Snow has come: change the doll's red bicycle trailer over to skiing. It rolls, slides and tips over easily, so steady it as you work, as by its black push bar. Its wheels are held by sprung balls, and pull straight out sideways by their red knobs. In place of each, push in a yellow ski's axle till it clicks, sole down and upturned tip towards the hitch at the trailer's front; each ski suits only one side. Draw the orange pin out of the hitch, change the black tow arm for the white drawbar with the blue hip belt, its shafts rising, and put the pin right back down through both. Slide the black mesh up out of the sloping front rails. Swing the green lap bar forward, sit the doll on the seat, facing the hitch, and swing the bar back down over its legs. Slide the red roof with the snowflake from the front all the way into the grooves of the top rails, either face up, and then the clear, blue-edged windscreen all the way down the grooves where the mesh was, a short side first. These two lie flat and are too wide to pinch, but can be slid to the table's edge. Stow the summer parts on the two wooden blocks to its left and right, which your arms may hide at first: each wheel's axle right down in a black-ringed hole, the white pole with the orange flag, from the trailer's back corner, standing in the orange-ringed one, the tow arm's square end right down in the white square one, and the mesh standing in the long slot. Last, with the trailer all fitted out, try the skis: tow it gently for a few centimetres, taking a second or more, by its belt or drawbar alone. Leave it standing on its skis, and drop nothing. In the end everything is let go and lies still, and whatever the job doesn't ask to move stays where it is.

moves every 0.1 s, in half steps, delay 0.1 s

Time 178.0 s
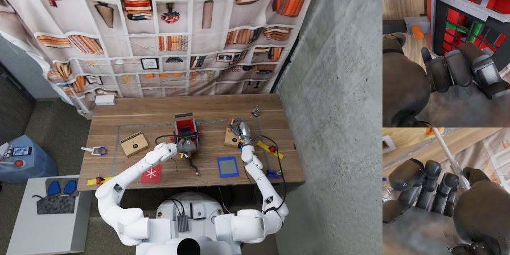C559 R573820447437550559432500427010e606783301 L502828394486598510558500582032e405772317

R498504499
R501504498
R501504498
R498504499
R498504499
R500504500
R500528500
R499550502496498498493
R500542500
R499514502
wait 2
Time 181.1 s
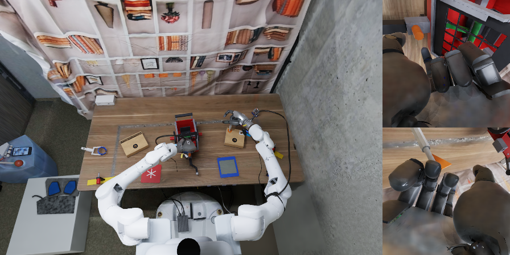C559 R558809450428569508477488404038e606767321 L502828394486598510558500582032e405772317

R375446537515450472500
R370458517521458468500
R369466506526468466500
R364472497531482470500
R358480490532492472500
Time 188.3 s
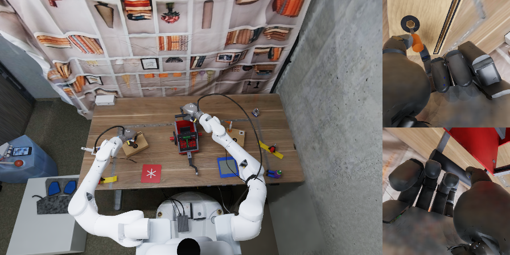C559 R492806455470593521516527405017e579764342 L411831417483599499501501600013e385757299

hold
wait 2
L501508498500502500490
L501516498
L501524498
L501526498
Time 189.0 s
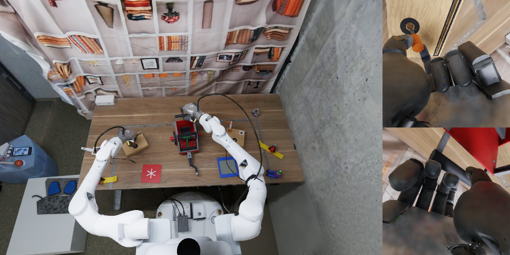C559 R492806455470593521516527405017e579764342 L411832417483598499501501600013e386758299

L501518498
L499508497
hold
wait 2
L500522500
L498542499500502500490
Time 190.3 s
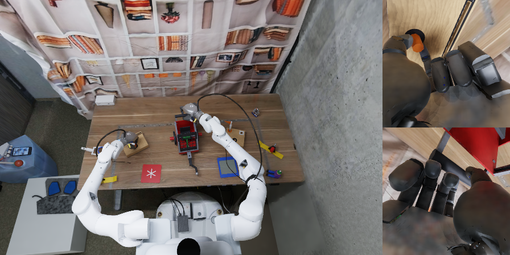C559 R492806455470593521516527405018e579764342 L411840416483598499502502600016e387761300

R500500500500500500521 L500500500500500500522
hold
hold
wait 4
R512468492 L509470495
R523436482 L517440490
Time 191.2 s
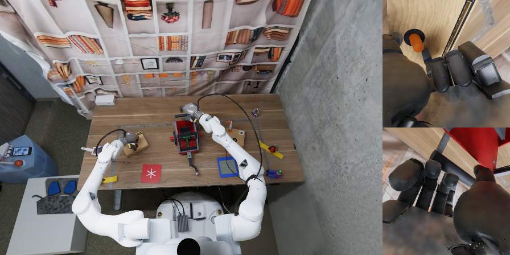C559 R492806455471593521516526405040e581764341 L411840416483599498502502600038e387761300

R560444459512498507500 L545418502502504496500
R589472437522496514500 L571412518502508495500
R614522424521496516500 L593416532501512492500
R615542422520494515500 L604418541502514490500
R587584442515496511500 L605422550504510486500
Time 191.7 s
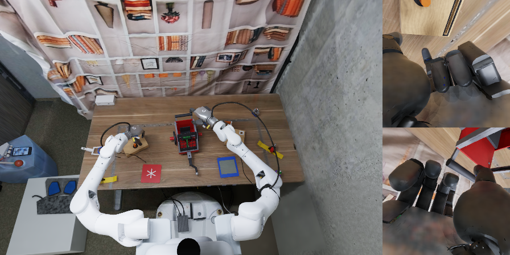C559 R510798443461586533515541410040e600767328 L426822419487599499507502600038e387758303

R562626464508498506500 L602426556505508485500
R541652472503500503500 L596430564507504484500
R537654475501500503500 L593434572508500482500
R524618480 L600450566511494481500
R517586486500500500500 L609462561511492481500
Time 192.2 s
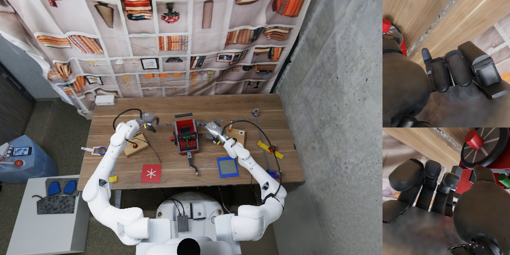C559 R524826436456581540514550414040e604774317 L450805434501600505511495599038e397761316

R506536496 L620474551513490481500
R499514497 L622478550513488481500
R496502498 L624484546518480479500
L627488545521474477500
L603494528517480481500
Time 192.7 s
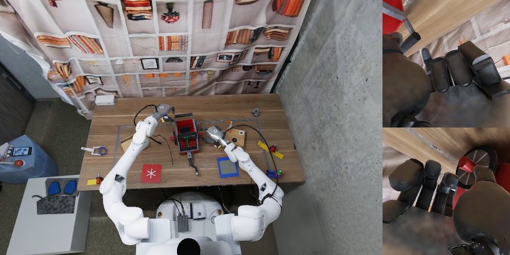C559 R526833435457581540514550415040e602777316 L478798449516597521494480598038e411770325

R496498498 L574502515510486487500
L531502509505492493500
L513504501
hold
hold
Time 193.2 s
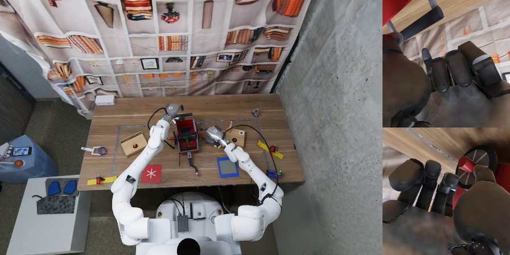C559 R525833435456581540514550415040e602777317 L491798452521593529484474595039e421776326

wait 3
R492514508 L502514505
R484528512 L507530510
R477540518 L512546512
R473542521 L514554513
R485526515 L508536506
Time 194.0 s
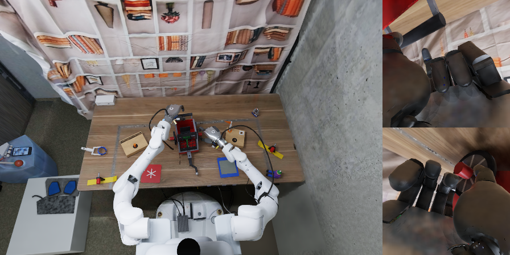C559 R522839437456580540514550415040e597778319 L492804454521593529484474595039e423776326

R495510507 L504514502
hold
hold
hold
hold
hold
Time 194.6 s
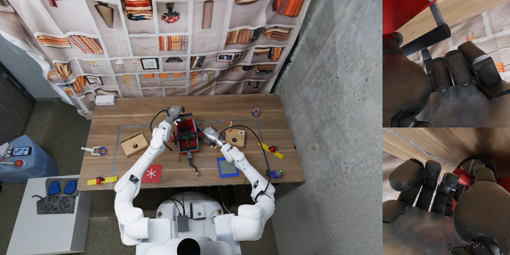C559 R521841438456581540514550415040e594779321 L492807454521593529484475595039e425777327

R500500500501500498460 L500500500500500500460
R500500500501500498460 L500500500500500500460
R500500500500500500484 L501502498500500500487
R501502498500500500484 L501502498500500500487
R501502498500500500484 L501500498500500500487
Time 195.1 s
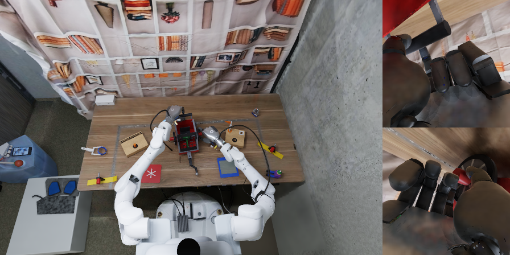C559 R520841438456580540514551415019e594779321 L493807455521593529484474595016e425777327

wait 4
R506500501
R514500502
R518500504
R524500506
R549498513
R573496517 L497500503
R594460511501496478490 L494500504
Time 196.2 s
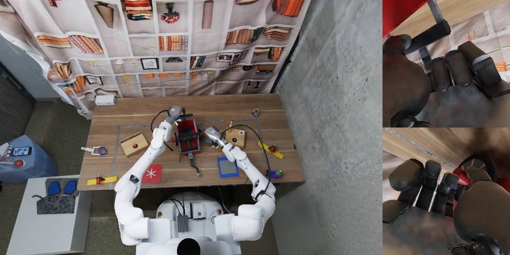C559 R524841438455580539516551415019e596777321 L494807454522593529485474595016e425777327

R592422499501488459490 L492502503
R576390492504482447490 L495502502
R568382490506480441490 L495500502
R567412488511482439490 L495500502
R568438489515484437490 L495500502
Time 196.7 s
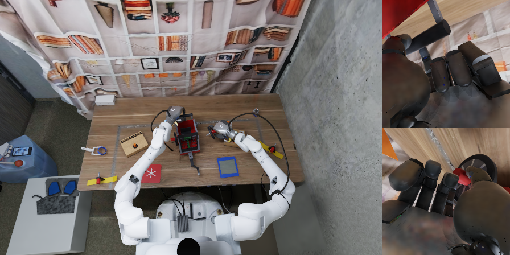C559 R545825436487592536544538419019e612762319 L494807454522593529485474595016e425777327

R581470481517488437490 L495500502
R589482476520490439490 L495500502
R606498468522494440490 L495502502
R615510463523496442490 L497502503
R586520468527498444490
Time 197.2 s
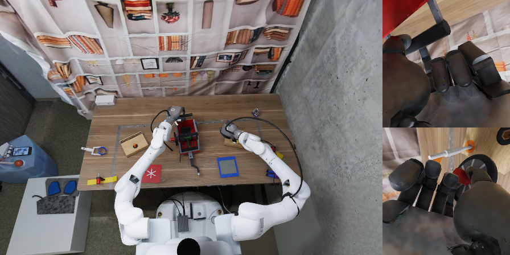C559 R572820431536576554568518429019e622751311 L493807454521593529484474595016e425777327

R556522477531500444490
R517524481533498449490
R505528485535498450490
R495524487520500474490
R487522485
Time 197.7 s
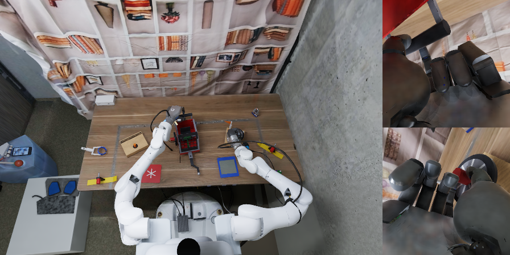C559 R581823429561537570573507432019e624753305 L493807455521593529484474595016e425777327

R497502497
R499496502
R499496502
R499496502
R499496502
R499496502
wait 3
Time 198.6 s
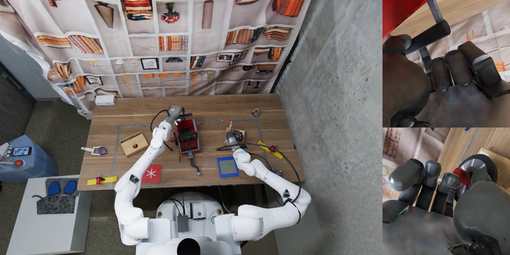C559 R580825428561537570573507432019e623755304 L493807455521593529484474595016e425777327

hold
R501510498501498498490
R502522496501496498490
R502532495
R504534495
R503522499
R503510499
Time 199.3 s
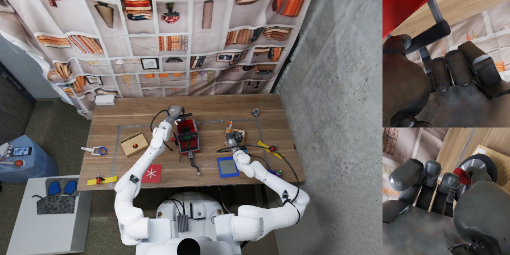C559 R580829428560536571574507433019e622757304 L493807455521593529484474595016e425777327

hold
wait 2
R502526496
R500548496
R499542493
R499524493
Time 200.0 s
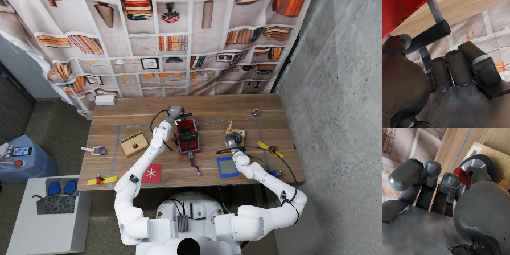C559 R581833428560535571574507434019e621760304 L493807455521593529484474595016e425777327

R500508496
R500506496
R500506496
R499506497
R499506497
R500506496
R500506496
R500506496
R500506496
R500506496
R499506497
R499504497
R499504497
R499504497
R499504497
R499504497
R501504498
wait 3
R500506500
R500510500498498499490
